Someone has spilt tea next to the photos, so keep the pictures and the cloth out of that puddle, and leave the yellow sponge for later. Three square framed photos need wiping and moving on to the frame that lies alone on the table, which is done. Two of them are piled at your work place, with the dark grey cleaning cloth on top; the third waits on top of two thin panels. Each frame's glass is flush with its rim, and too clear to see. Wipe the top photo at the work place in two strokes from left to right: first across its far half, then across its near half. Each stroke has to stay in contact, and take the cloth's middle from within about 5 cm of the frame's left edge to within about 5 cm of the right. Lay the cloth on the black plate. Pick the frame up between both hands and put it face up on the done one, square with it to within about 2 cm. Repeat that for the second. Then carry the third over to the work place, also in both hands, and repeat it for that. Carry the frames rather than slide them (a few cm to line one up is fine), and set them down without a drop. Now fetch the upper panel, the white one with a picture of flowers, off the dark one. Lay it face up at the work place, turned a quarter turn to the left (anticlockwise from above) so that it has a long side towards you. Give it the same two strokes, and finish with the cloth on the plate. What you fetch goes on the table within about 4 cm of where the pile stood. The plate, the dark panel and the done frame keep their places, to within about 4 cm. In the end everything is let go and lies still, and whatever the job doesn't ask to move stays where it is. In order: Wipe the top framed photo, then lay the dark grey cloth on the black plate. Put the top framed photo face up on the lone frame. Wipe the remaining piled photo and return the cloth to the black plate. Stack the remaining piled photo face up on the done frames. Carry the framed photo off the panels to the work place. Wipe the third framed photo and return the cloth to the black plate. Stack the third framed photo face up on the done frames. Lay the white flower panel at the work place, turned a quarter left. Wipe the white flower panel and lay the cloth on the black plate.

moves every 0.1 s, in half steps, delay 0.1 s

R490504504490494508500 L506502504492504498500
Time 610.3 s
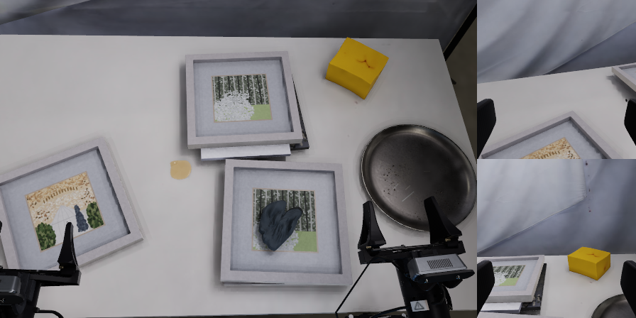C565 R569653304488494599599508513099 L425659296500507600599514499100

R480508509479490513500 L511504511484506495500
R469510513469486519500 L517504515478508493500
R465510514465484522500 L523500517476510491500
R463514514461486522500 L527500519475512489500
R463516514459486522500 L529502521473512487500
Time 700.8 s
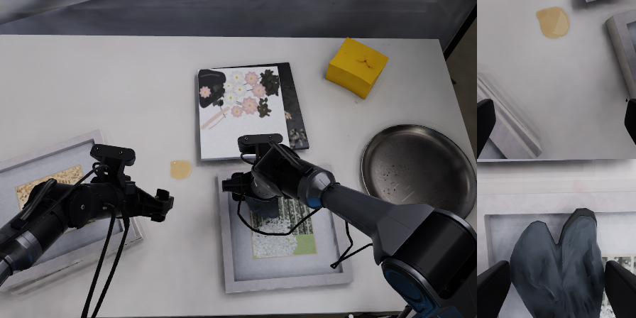C565 R516701326496598522600503507073 L463686316530589535594478474100

R456494494
R468494496
R476494497
R480492499502500500490
R484492499
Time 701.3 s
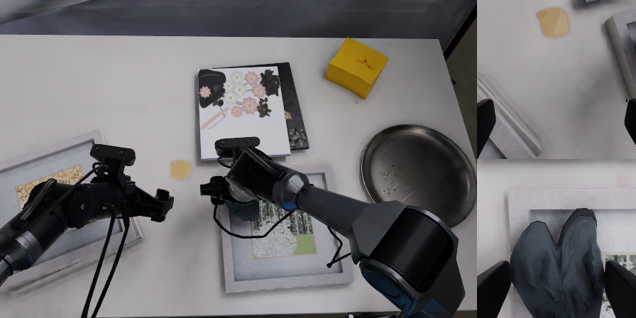C565 R507702324496598521600503508073 L463686316530589535594478474100

R486492499
R486492501
R486492501
R486492501
R492492502
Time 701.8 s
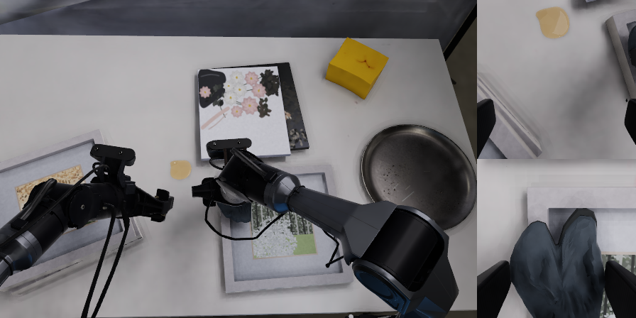C565 R503702324495597522600503509073 L463686316530589535594478474100

R498492502
R504492502
R504492502
R504494502
R502494502
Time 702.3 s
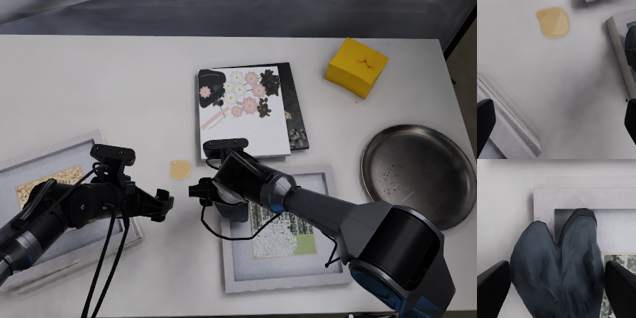C565 R502701324495597522600503508073 L463686316530589535594478474100

R500496502
R500496502
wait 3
R500518500
R498536500
R506550500
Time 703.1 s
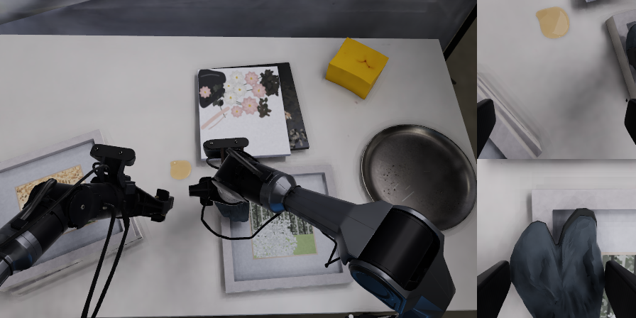C565 R502702324496597522600502508073 L463686316530589535594478474100

R512560501
R540546502
R566528505
R592528508
R608532505494498492490
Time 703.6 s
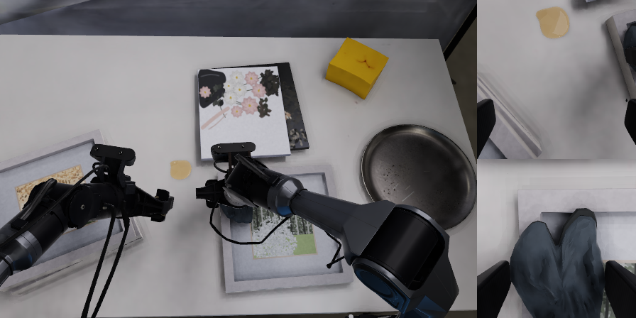C565 R506705325492597525600506508073 L463686316530589535594478474100

R610532501494498490490
R608532497492498490490
R608532495492498492490
R608530493492498492490
R607530491492498494490
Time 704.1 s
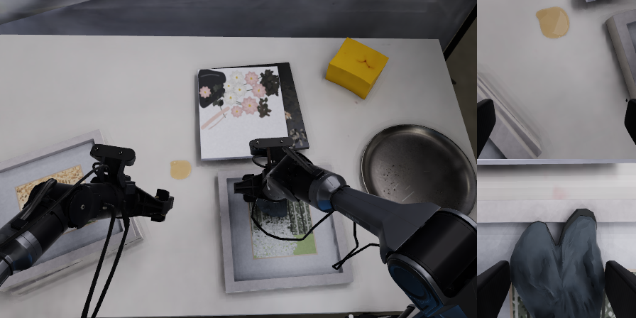C565 R525706328494596526600504508073 L463686316530589535594478474100

R605530491492500494490
R605530489492500496490
R603530487490500496490
R601526487490500496490
R601524485490500496490
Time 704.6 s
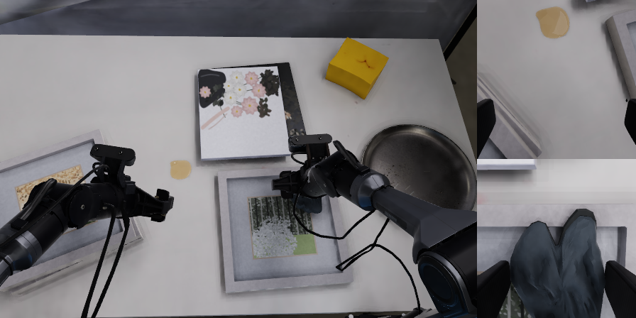C565 R544706331495596527600503508073 L463686316530589535594478474100

R595520485490500496490
R559492479490500498490
R523466473492502500490
R478468459494502502490
R448478455
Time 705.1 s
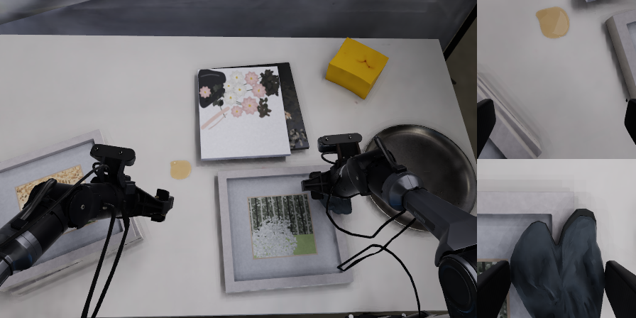C565 R557704329497597523600500509073 L463686316530589535594478474100

R428490454
R428500448
R433504445
R433506447
R433506447496502500490
